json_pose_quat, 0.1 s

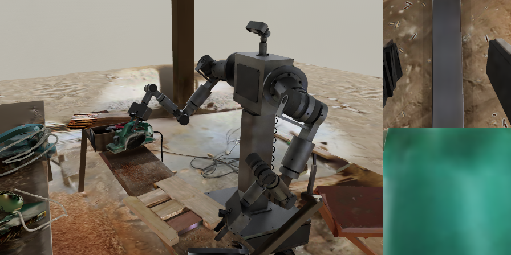R 619 -402 198, 58 25 -77, 40 -92 0, 42. L 477 641 111, 53 -21 -82, -37 -93 0, 47. Camera 939 1617 935, -32 -88 -34, -94 34 0
{"right": {"position": [0.619, -0.402, 0.198], "rotation": [0.067, -0.921, -0.193, -0.331], "gripper": 0.042}, "left": {"position": [0.477, 0.641, 0.111], "rotation": [0.057, 0.937, -0.182, 0.292], "gripper": 0.047}}

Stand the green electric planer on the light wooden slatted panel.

{"right": {"position": [0.619, -0.394, 0.208], "rotation": [0.069, -0.920, -0.200, -0.330], "gripper": 0.000}, "left": {"gripper": 0.046}}
